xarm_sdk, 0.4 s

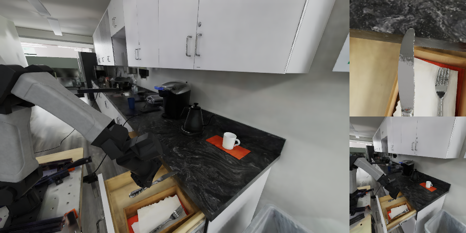R 351 -130 251, 56 18 -81, 20 -98 -8, 4. Camera 230 -480 664, 51 78 -36, 84 -54 3
arm.set_servo_cartesian([351.5, -129.5, 250.9, -174.5, -35.5, 8.3])
arm.set_gripper_position(49)

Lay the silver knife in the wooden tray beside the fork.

arm.set_servo_cartesian([316.8, -140.6, 248.2, -180.2, -40.7, 11.0])
arm.set_gripper_position(0)
